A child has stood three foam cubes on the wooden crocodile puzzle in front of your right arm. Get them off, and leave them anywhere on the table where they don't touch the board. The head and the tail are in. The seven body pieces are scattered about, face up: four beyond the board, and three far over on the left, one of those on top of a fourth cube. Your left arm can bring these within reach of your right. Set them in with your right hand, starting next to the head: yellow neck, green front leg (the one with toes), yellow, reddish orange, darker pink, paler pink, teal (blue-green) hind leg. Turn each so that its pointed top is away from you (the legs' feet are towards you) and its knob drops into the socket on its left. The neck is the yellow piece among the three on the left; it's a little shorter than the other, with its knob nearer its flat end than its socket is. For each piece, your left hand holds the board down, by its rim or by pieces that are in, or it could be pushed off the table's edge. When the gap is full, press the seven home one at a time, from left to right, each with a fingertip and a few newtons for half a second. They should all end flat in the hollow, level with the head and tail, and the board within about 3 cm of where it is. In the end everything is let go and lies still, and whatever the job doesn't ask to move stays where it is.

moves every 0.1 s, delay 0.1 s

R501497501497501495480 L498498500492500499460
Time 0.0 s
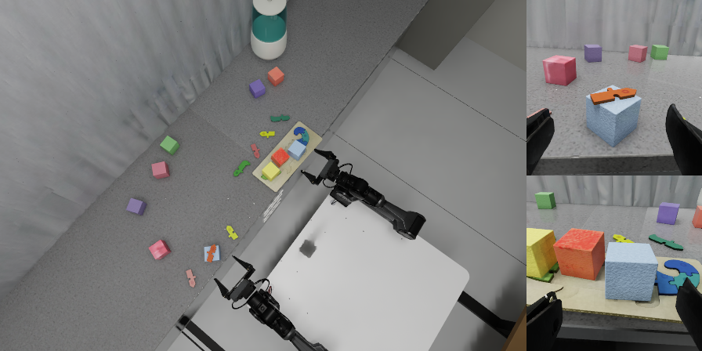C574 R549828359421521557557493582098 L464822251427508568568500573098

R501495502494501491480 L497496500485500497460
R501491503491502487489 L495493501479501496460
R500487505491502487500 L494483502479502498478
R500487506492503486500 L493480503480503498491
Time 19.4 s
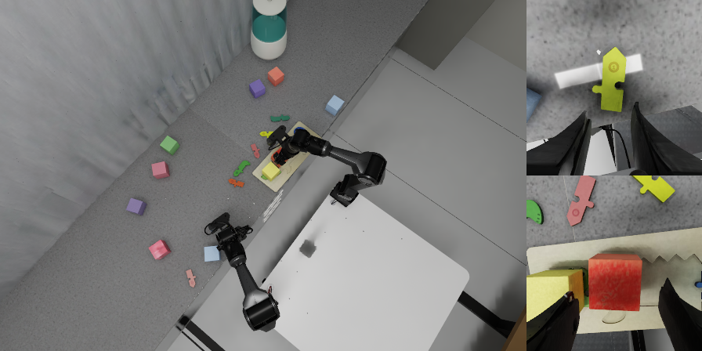C574 R522820364477596516571505570068 L472833281499600510582496557034

R495515501497505496500 L499513502496500498500
R496514501498503496500 L499511503497500498500
R497512501498501497500 L498508502498500499500
R497512500498500497500 L499508502497500498500
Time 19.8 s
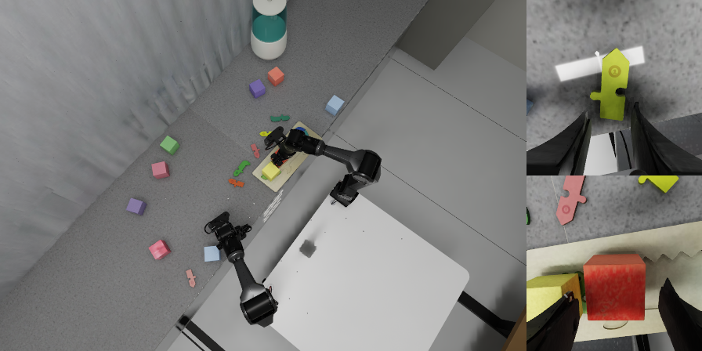C574 R521825364483598514574503567068 L472838281501600505582496558034

R498508500 L499505501
R498507500499500498500 L499503501
R498507500 L499501500
R499508500499500498500 L499502500499500500500
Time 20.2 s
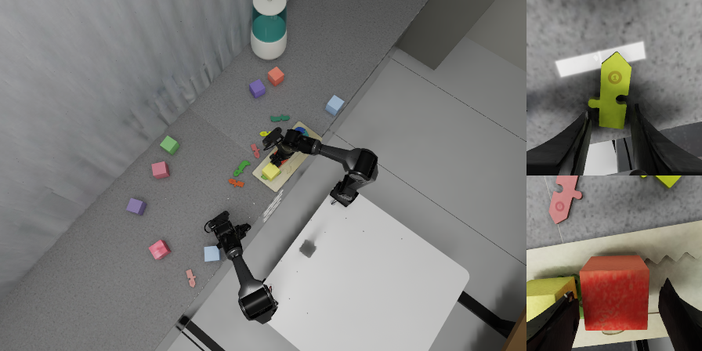C574 R521829364487598512575502567068 L472840282503600502581496558034

R499508500499500498500 L500503500
R500509499499500497500 L500503500498500499500
R500506499
R500503499
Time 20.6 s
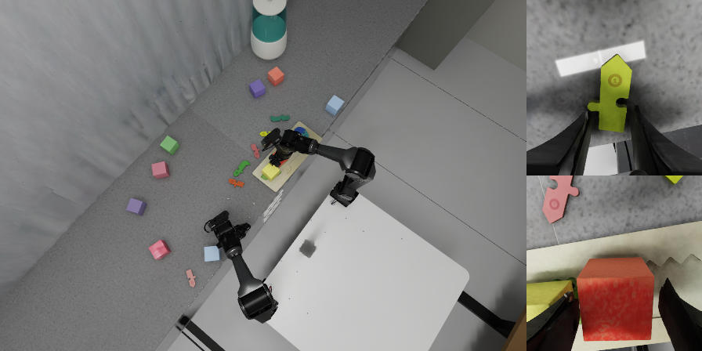C574 R520831364490599511575501567068 L471841282503600502581497558034

L501502498
L501502498
L501501498
L501501498
L500501499
hold
R501499500500500500476 L500501499500500500479
R501499500500500500476 L500501499500500500479
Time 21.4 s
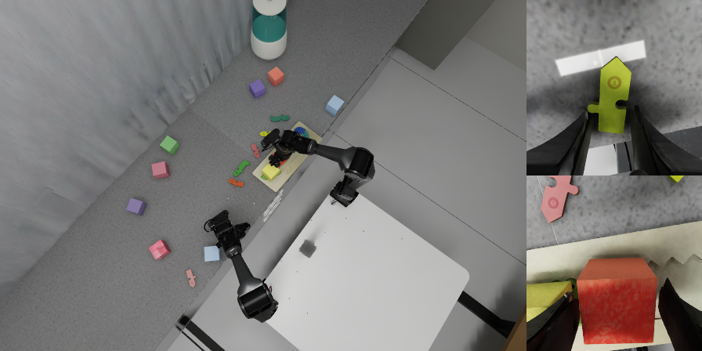C574 R520832364490599511575500567062 L471841282503600501581497558030

R501499500500500500487 L501501499500500500489
R501499500500500500491 L502501499500501500494
R501499500500500500492 L502501499500501500494
R501500500500500500492 L502501499500501500494
R501493501501500502490 L502494500502500501504
R502486501502500504490 L502486501505499502500
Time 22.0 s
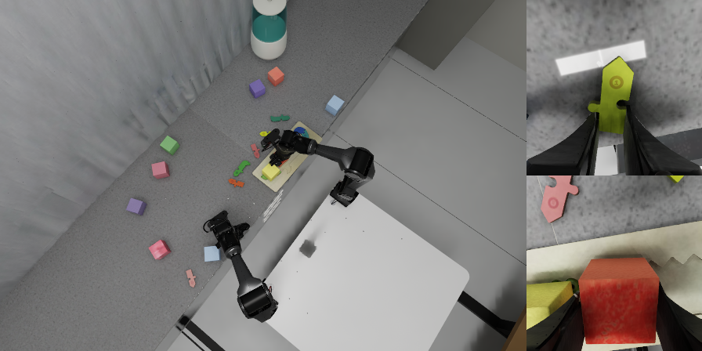C574 R520832364490599511575500567053 L471841282503600501581497559020

R507481510503500505490 L503478509508493503500
R513480519503500505490 L503471517510489504500
R519483530504500503490 L504472524510484503500
R522486535504500502490 L503474528510482502500
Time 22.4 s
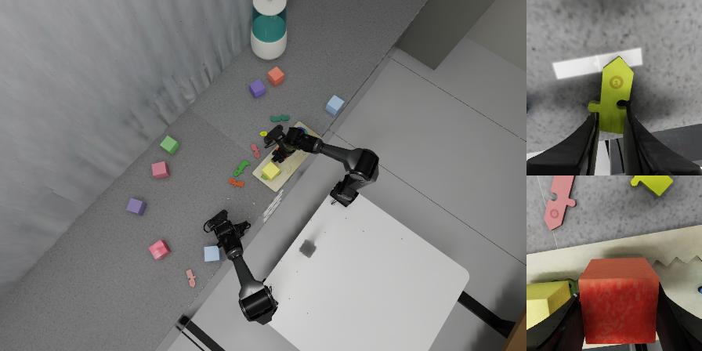C574 R522826368485598514575502566053 L471837284501600506577495564020

R518489529 L502479523508484501500
R518490530502500501490 L502482524507484500500
R519490532503500501490 L502485526506483499500
R516491528 L503487523506485499500
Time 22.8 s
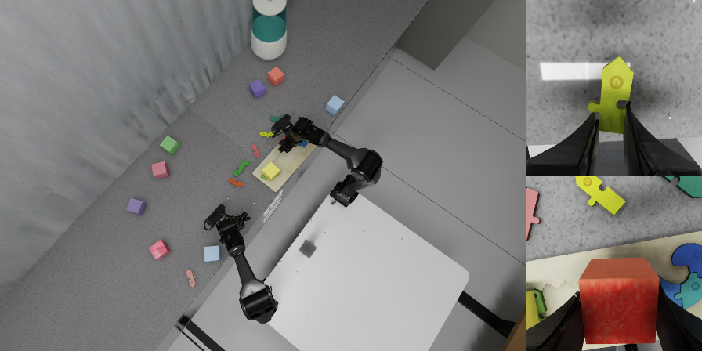C574 R529824378485597518575500566053 L472832292498599512564492576020

R516492529 L503487524506484498500
R517493532502499501490 L503487527506483498500
R514495528 L502487525506484499500
R515498530 L502488526506484499500
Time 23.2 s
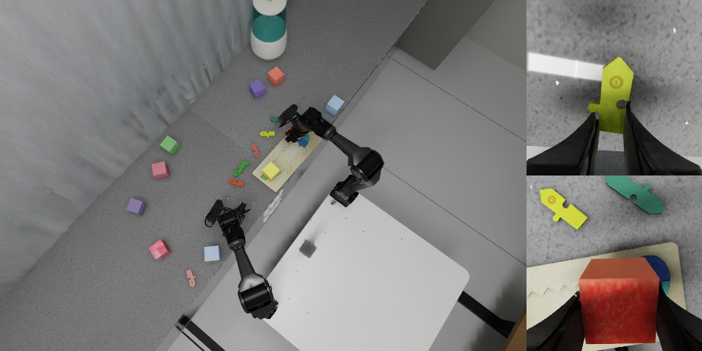C574 R537821390484596522575497566053 L473831300498599515548488587020

R516500533500500500490 L502488527506483498500
R514501530 L501488524506485499500
R514502531 L501488525506484499500
R515502533500499500490 L502488527506483499500
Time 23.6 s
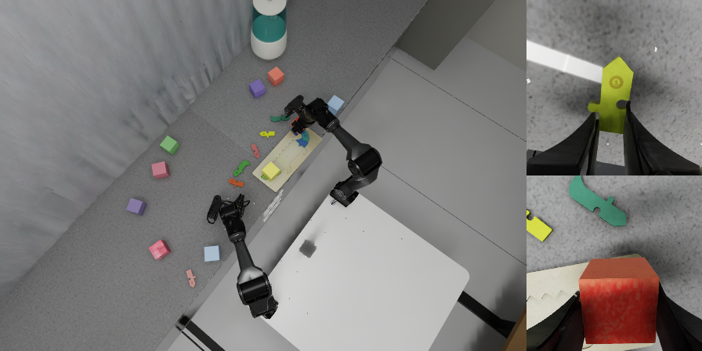C574 R543821398486596523575496566053 L474832306498599516534485593020

R513502529 L501487525506485499500
R514503530 L501488525506484499500
R513504530 L500489524506485499500
R512504529499500501490 L500489523505485500500
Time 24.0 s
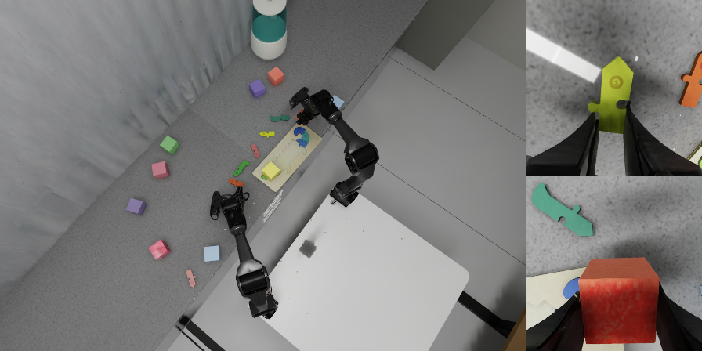C574 R550822409487597522575494566053 L475833315499598517514483597020

R506502520 L499488516505490501500
R504503516 L499488514505491501500
R504503513 L499489513505493501500
R504504513 L499489514505493501500
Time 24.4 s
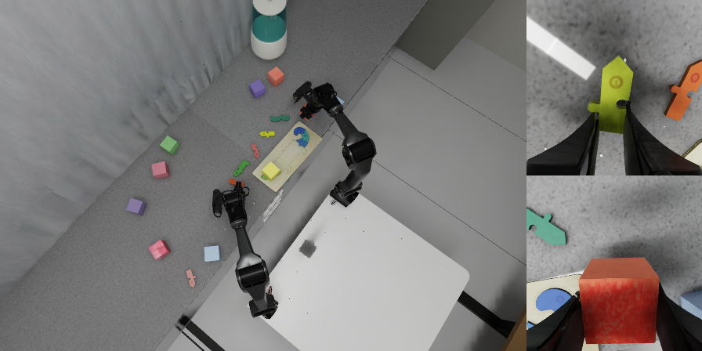C574 R553825415489597521574494567053 L476835319499599517503483599020

R503503513499500502490 L498488513505494502500
R501501512 L498487512505495502500
R500500511 L498486511505495502500
R500500509 L498485510505496502500
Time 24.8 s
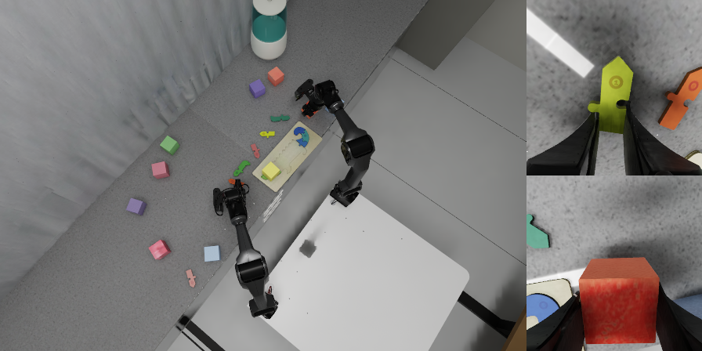C574 R555826418489597520574494567053 L476837321499599516497484599020

R500500508 L498485510505496502500
R500499508 L498484509505496502500
R498498506 L498483507505497503500
R496497505500501503490 L498481505505498503500
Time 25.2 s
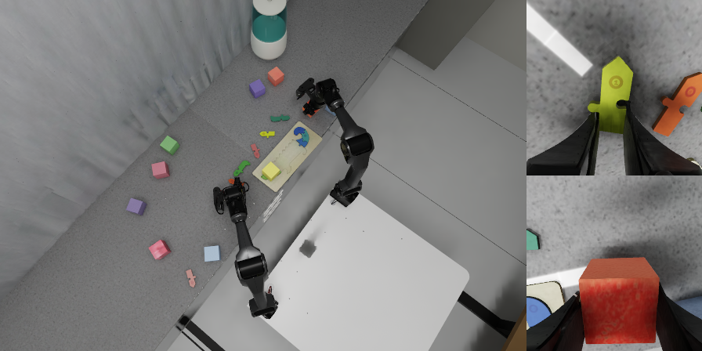C574 R557828420490598519574495567053 L476839323499599515492485598020

R495496503501501503490 L498480504505499503500
R496496502501501503490 L498480504505500503500
R496495501500501503490 L498480503505500503500
R496495501500501503490 L499483502505500503500
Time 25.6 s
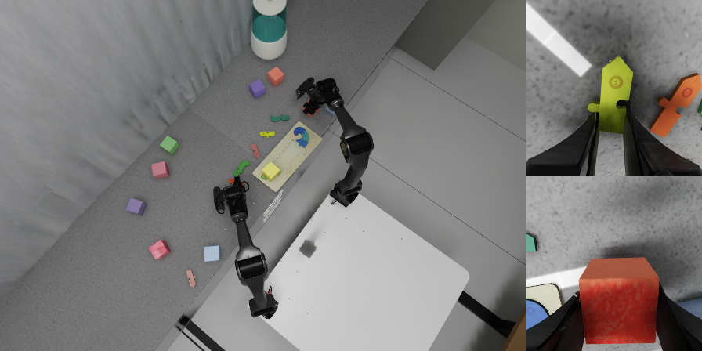C574 R556828421490598520574495567053 L476838324498599516492484598020

R496496501 L499486502504500502500
R498498500 L499492501
L499498501
hold
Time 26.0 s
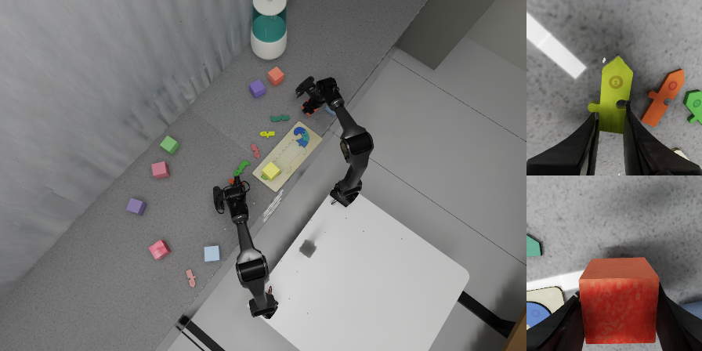C574 R555827421487597520575496566053 L476834324497598519492480598020

hold
hold
hold
R500504500 L500505501499500500500
R500507500498500499490 L500508500
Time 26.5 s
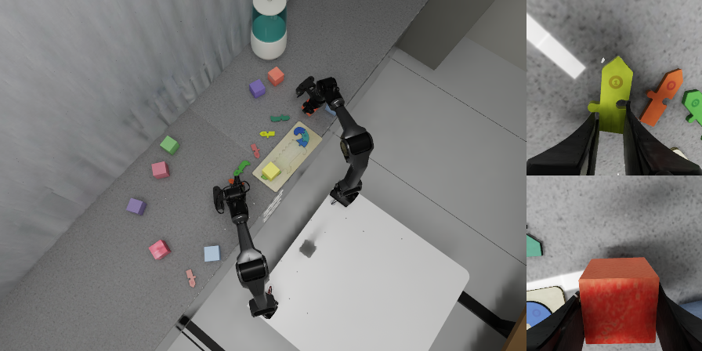C574 R555827421487597520575496566053 L476834324497598520492480598020

R500510500 L500511500497501499500
R500509500 L500511500497500499500
R500508500498500499490 L500512500497501499500
R500508500 L500512500497500499500
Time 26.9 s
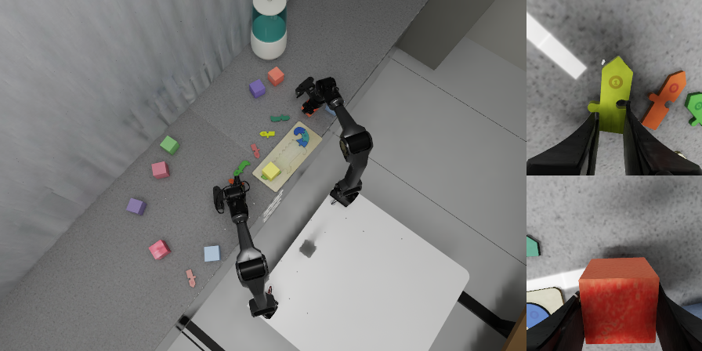C574 R555829421488598518575497566053 L476836324497598519492481598020

R500510500498500499490 L500512500497501499500
R500509500 L500513500496500499500
R500507500 L500510500
R500505500 L500507500
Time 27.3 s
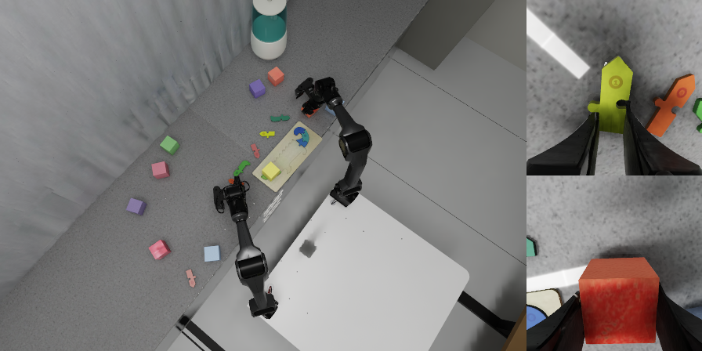C574 R555831421489598516575498566053 L476839325497599516492484598020

R500504500 L501504500
R500504500 L501503499
R500503500 L501502499
L501502498
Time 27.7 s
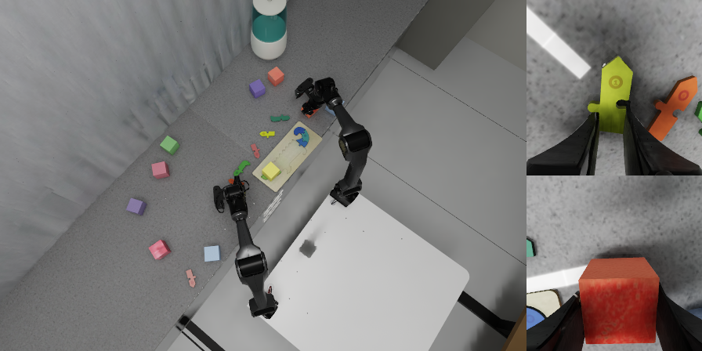C574 R555831421489598516575498566053 L476839325497599516492484598020

hold
hold
hold
R500500500499499500520 L500500500500500500516
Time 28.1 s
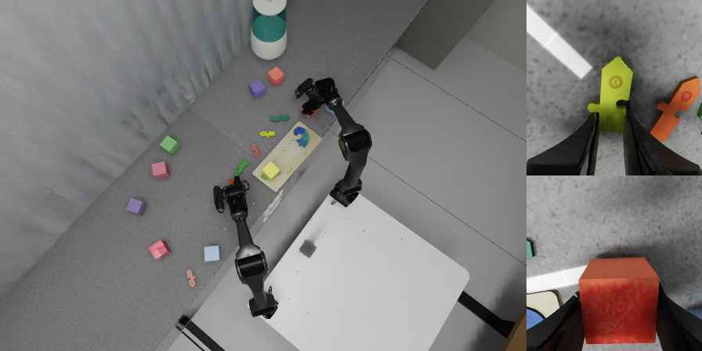C574 R555832421489598516575498566053 L476840325498599515492485599020

R500500500499499500520 L500500500500500500516
R500500500499499500514 L500500500500500500510
hold
R500498500
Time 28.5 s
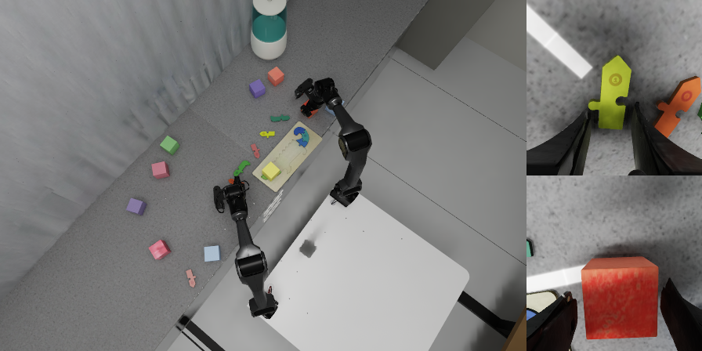C574 R555832421489598515575498566071 L476840325498599515492485599035

R500498500
hold
R500484498504500501500 L499492497502501501500
R500470497508500503500 L498485494504503501500
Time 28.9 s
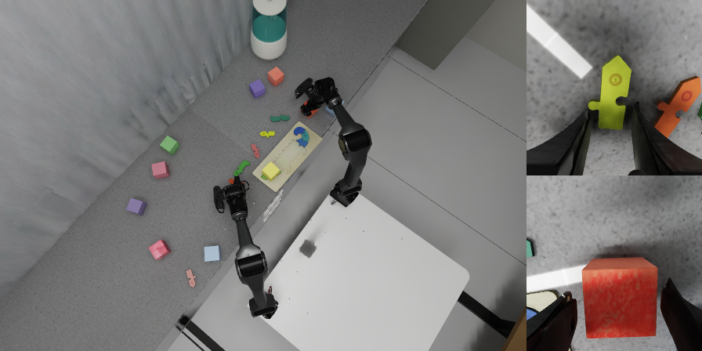C574 R555832421489598515574498567072 L476839325498599515492485599035

R495468490508500504500 L492481482503507503500
R491472482506500504500 L485481471501511504500
R489482480503500503500 L483485470500512504500
R485492474 L481489466499513505500
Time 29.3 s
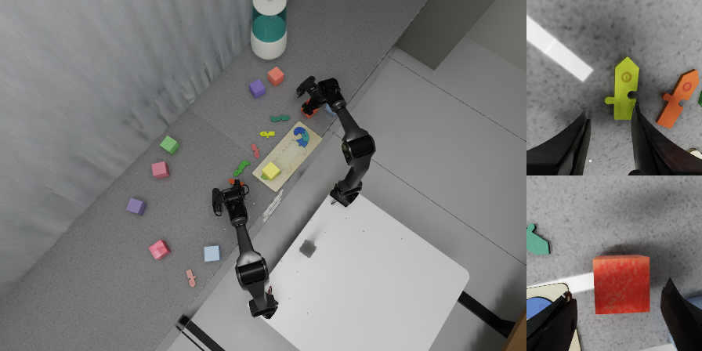C574 R554822418485596523574495567072 L473833318496598517503483598035

R483497471499499502500 L481491463499514505500
R481499468 L480491460498515505500
R480499468498499502500 L478491460499515506500
R480500467 L479492460499515506500
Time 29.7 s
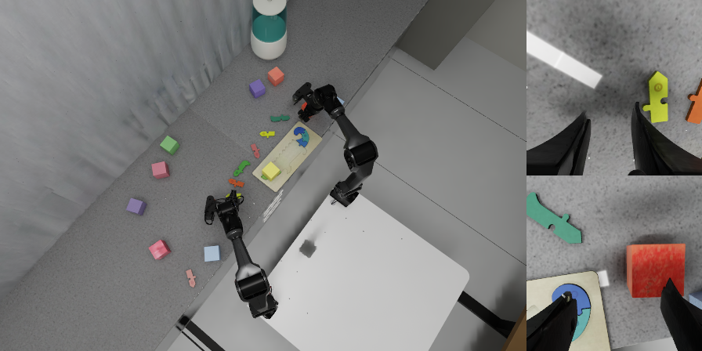C574 R549821409483596521573498568072 L467829306494598517520484597035

R481501468498500502500 L479493460498515506500
R481501467498500502500 L479493461498515507500
R480501467498499502500 L479494460498516507500
R481501468 L480495460498515507500
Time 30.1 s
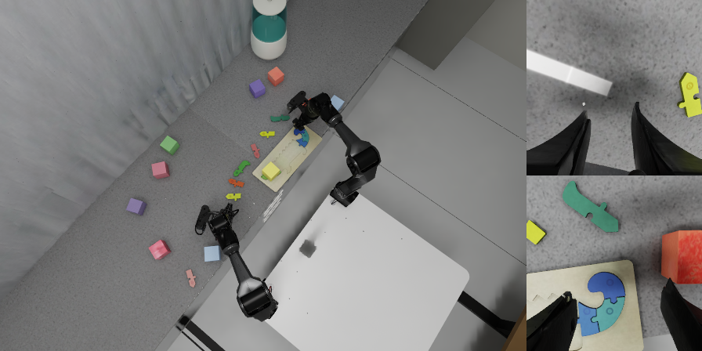C574 R542820399481596519573500569072 L460825293490598518537487592035

R481502467498500501506 L480496460497515507500
R481503467498500501506 L480498461496515507500
R482503468498500501500 L480499463496515507500
R483503468498500501500 L480502462495515506500
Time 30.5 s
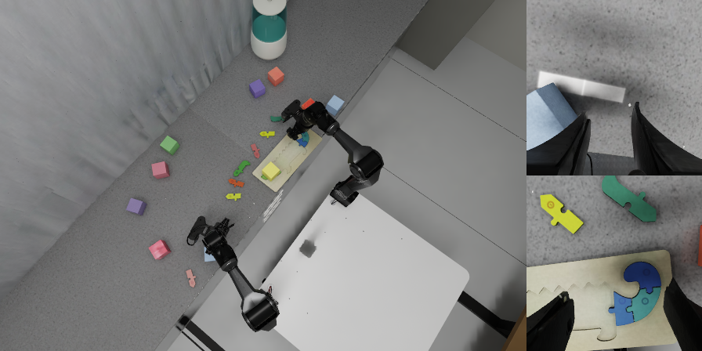C574 R535820388479596517572504570077 L454822280485597519553492584035

R482503468498499501500 L479505461494515506500
R484504470 L480506463493514505500
R483504469 L480507462492515505500
R483504468499500500500 L479507462492515505500
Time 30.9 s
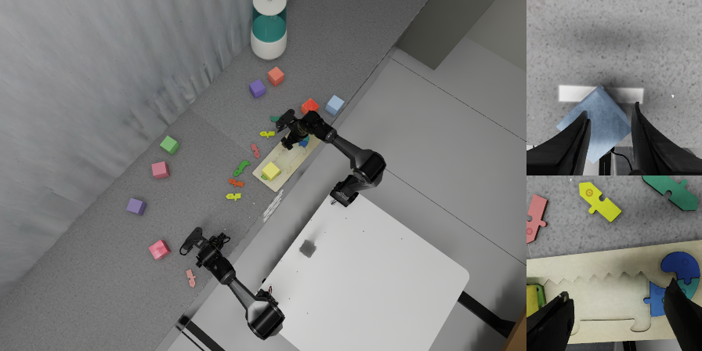C574 R529819377477596515571507570077 L448821268481597517567500574035

R484504471 L481508463492514504500
R484504471500500500500 L480508463492514503500
R483504471500500500500 L480509462491515503500
R484503473 L481509464492514502500
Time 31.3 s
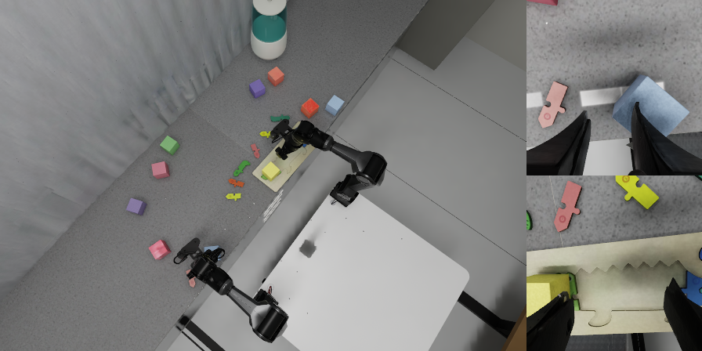C574 R524819368476596513570508571077 L442821257478597514576509564035

R483503472500499500500 L481515465491514499500
R483503472 L481520467490513497500
R483502474 L483523470491512495500
R488502485 L488521480493508495500
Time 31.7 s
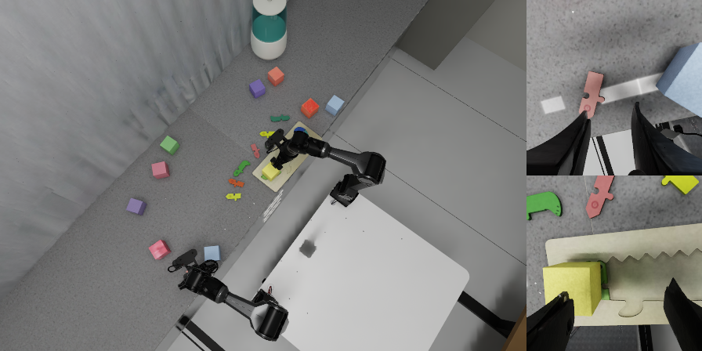C574 R518819356475596511569510572077 L436823245478597508586516549035

R489502489 L490521484495507494500
R490504492502500499500 L491521486495505494500
R490505491 L491521486496505494500
R491505492 L492519488496505494500
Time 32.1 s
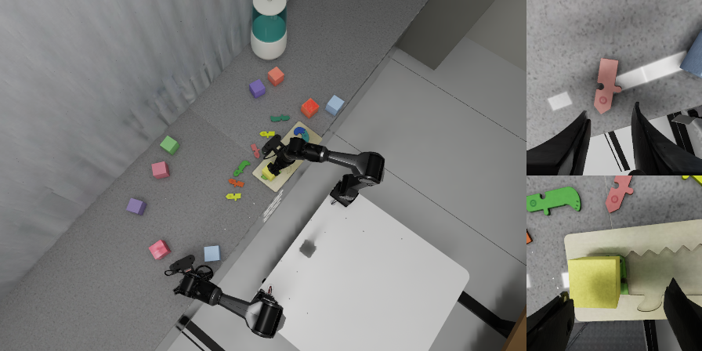C574 R515819351474596511569511572077 L433827240482598504590515541035

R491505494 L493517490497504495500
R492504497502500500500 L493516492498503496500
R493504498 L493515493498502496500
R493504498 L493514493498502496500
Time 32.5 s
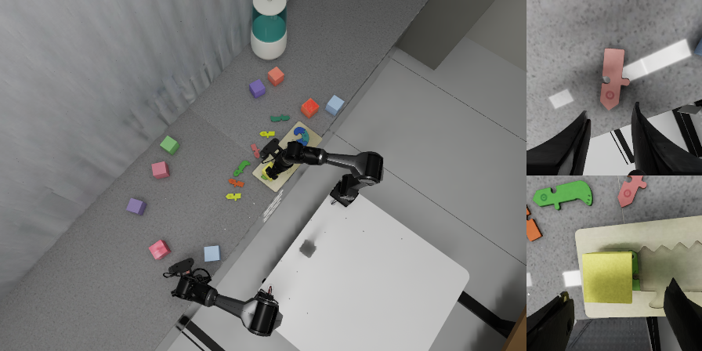C574 R514819348474596510569511571077 L432829237485599502592513537035

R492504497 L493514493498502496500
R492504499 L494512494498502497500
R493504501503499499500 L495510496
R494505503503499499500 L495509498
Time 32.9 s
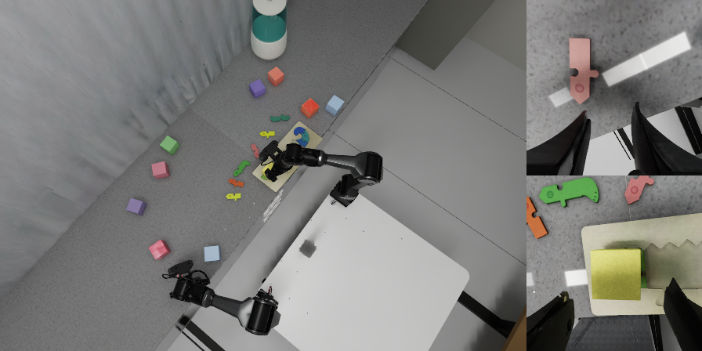C574 R513818346473596510569512571077 L431831235487599501593512534035

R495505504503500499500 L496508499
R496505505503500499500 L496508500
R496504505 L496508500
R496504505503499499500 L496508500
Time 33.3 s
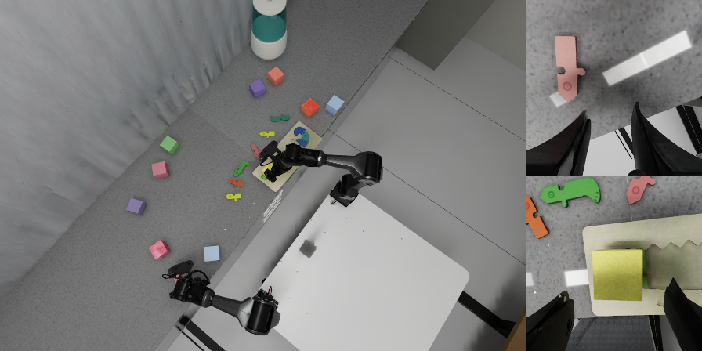C574 R513819346474596511569511572077 L431831235488599500594512533035

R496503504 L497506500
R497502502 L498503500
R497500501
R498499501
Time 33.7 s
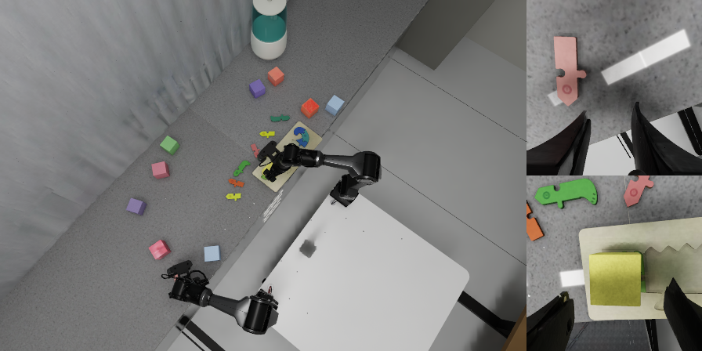C574 R512820347475596512569509572077 L430833235489599500594511534035

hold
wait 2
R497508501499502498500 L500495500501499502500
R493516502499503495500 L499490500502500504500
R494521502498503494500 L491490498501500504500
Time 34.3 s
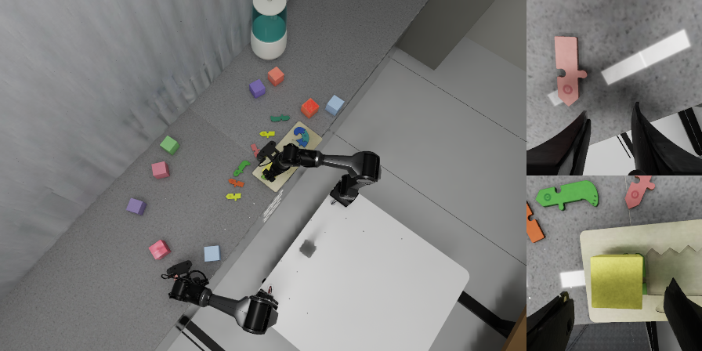C574 R511821347476596512569508572077 L430833235488599500593511534035

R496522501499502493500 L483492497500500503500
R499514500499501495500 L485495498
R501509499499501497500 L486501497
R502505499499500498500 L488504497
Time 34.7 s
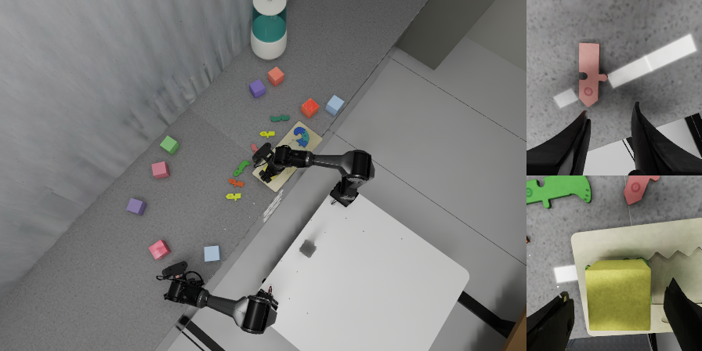C574 R510827348482598511571505570077 L425830234485599501593514534035

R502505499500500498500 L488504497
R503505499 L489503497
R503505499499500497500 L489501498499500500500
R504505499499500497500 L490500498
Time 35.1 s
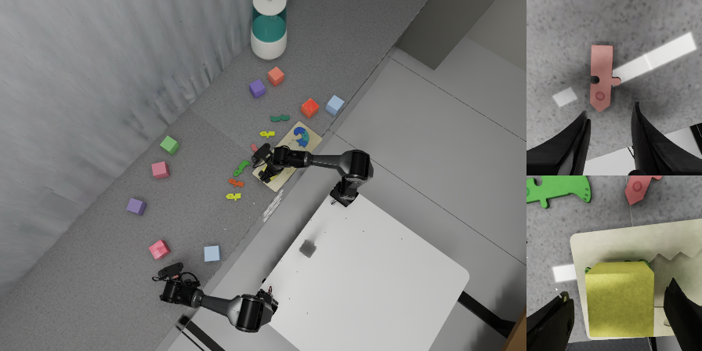C574 R509829348483598511571504570077 L421832233486599500593513534035

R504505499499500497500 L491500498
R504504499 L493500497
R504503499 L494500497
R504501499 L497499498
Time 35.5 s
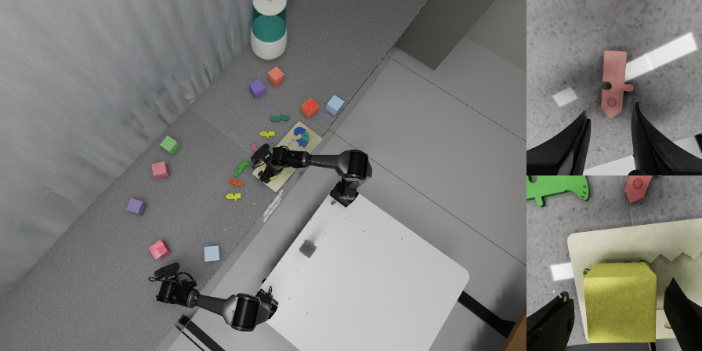C574 R509830348485598511571503570077 L418833233487599500593513535035

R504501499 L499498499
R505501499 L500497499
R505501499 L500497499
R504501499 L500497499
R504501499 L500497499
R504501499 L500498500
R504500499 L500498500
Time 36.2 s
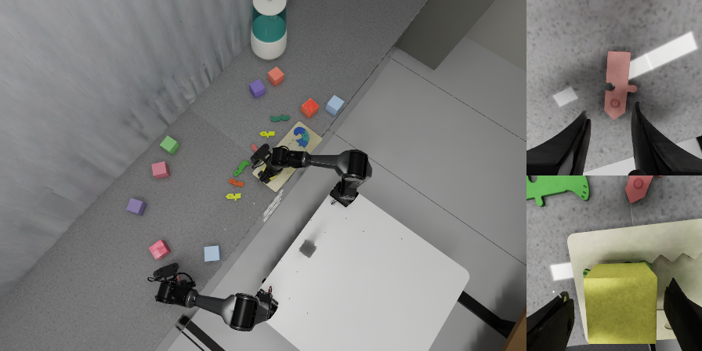C574 R509831348485598511571503571077 L418833233487599500593513534035

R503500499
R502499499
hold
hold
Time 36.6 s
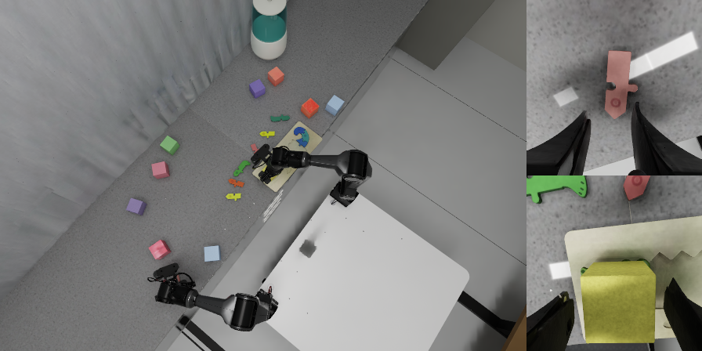C574 R510831348486598511571502571077 L418833232486599500593513534035

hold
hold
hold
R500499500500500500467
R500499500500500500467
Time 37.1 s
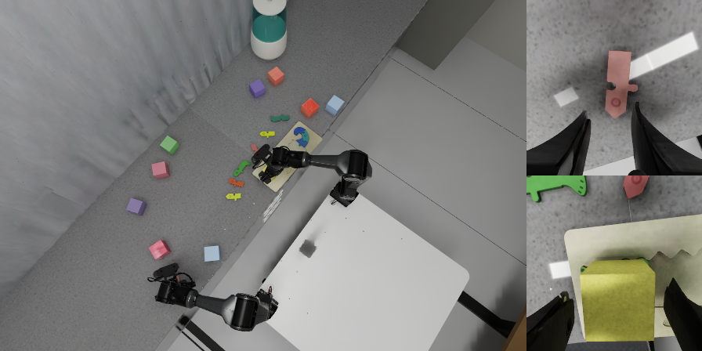C574 R510831348486598511571502571071 L418833233486599500593513534035

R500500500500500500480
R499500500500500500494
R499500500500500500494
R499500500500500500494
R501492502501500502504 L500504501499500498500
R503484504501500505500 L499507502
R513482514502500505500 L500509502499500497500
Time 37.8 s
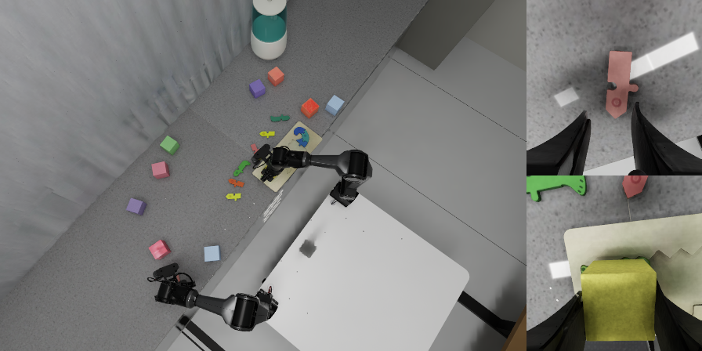C574 R510830348485598511571503570050 L417833232486599499593514534035

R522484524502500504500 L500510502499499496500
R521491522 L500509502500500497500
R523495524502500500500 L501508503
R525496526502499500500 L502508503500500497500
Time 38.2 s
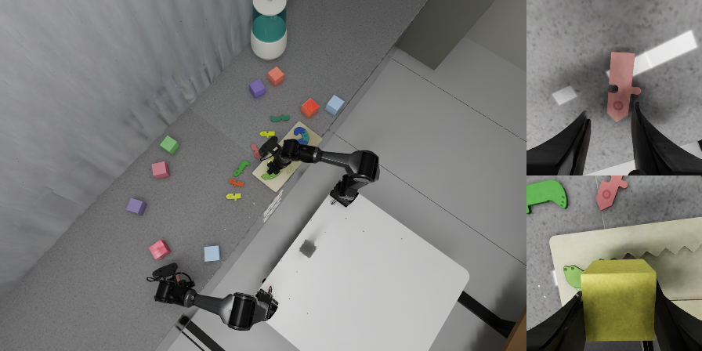C574 R517824355481597513571505570050 L417834232488599499593512535035

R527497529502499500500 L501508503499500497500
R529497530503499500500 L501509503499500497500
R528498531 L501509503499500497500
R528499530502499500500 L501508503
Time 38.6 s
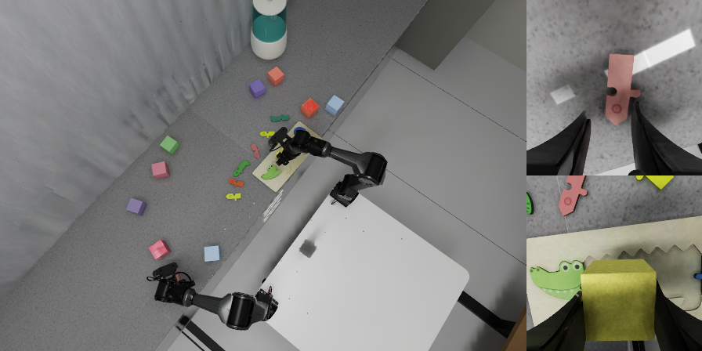C574 R526822364480597515572504570050 L417836233489599498593511535035

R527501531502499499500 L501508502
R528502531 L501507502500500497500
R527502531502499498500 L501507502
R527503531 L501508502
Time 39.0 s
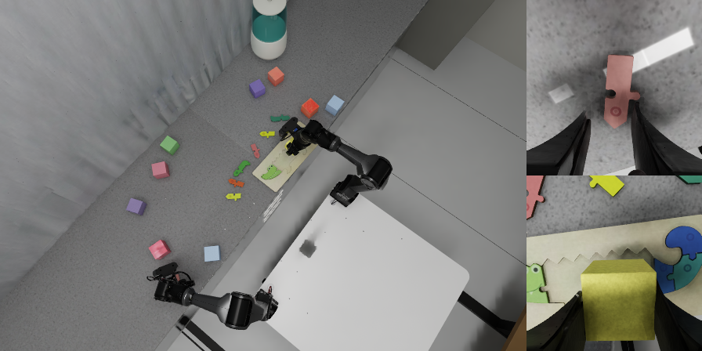C574 R537820375481596518572501570050 L417837233490600498593510535035

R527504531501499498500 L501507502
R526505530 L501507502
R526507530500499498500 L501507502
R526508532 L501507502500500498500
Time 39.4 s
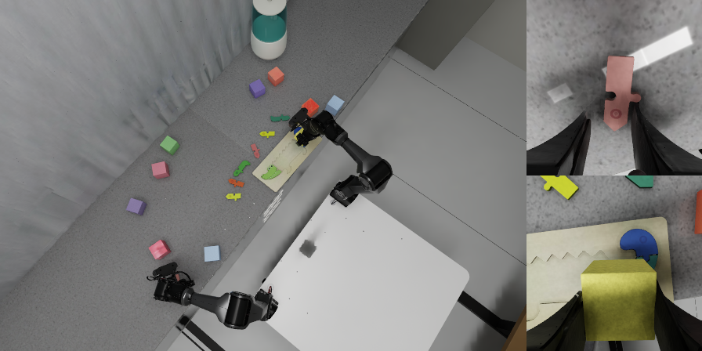C574 R546820384482596520572499570050 L417838233491600498593509535035

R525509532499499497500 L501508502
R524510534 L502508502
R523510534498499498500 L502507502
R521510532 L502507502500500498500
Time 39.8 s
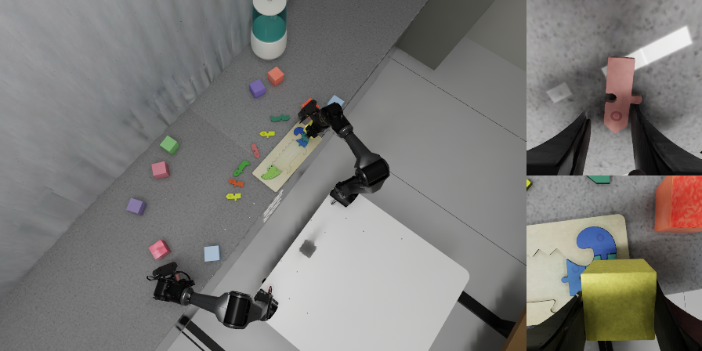C574 R556822393485597520572497570050 L417838233491600498593509535035

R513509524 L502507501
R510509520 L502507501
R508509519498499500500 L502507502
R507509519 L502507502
